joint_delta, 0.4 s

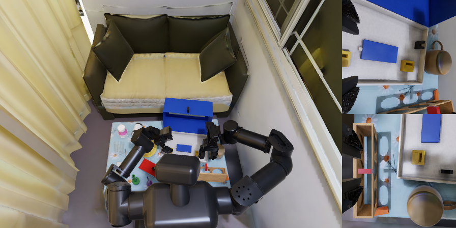R joints -89 -61 103 -113 -172 32 -77, 313 -203 179, -18 2 -98, -9 -100 0, 35. L joints -30 20 -38 -92 -17 33 -74, 447 -2 96, -1 -64 -77, -100 2 0, 72. Camera -143 45 1392, 54 -3 -84, -5 -100 1

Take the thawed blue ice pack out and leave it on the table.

R520497514506509508512501 L393403382657437484489501
